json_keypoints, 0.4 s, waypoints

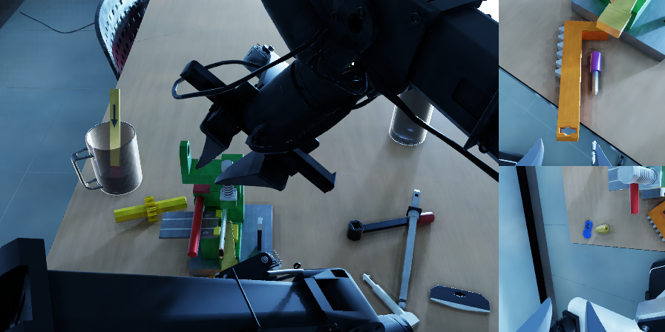R 325 10 263, 18 61 -77, -14 -76 -64, 21. L 269 -28 45, 58 38 -72, 54 -84 -1, 32. Camera -58 -41 600, 75 3 -65, 5 -100 0
{"right": {"points": [303.1, -64.1, 355.0, 327.5, 25.1, 275.8, 321.9, -6.0, 249.7]}, "left": {"points": [199.3, -74.2, 131.7, 282.9, -50.0, 45.2, 254.8, -6.6, 45.6]}}

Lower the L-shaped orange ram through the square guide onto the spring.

{"right": {"points": [303.2, -64.0, 353.3, 327.7, 24.6, 273.5, 322.1, -6.6, 247.6]}, "left": {"points": [199.1, -74.0, 132.7, 283.5, -49.6, 47.0, 255.5, -6.1, 47.3]}}
